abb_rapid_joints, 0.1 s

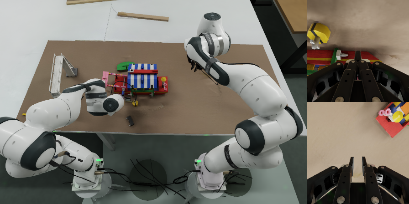R joints 27 -13 -11 -114 -2 100 -118, 468 -254 279, 0 0 -100, 71 71 0, 20. L joints -27 -22 -3 -164 63 165 91, 378 180 63, 54 -1 -84, -3 100 -3, 0. Camera -189 -7 1126, 46 -1 -89, 0 -100 2
T_ROB_R: MoveAbsJ [26.9,-12.6,-11.2,-113.7,-2.4,100.1,-117.9], vmax, fine, tool0;
T_ROB_R: g_MoveTo 19.7;
T_ROB_L: MoveAbsJ [-26.9,-21.6,-3.1,-164.3,63.2,164.7,91.0], vmax, fine, tool0;
T_ROB_L: g_MoveTo 0.1;

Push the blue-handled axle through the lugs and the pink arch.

T_ROB_R: g_MoveTo 19.5;
T_ROB_L: MoveAbsJ [-26.1,-20.0,-2.4,-162.8,64.1,165.9,91.2], vmax, fine, tool0;
T_ROB_L: g_MoveTo 0.0;
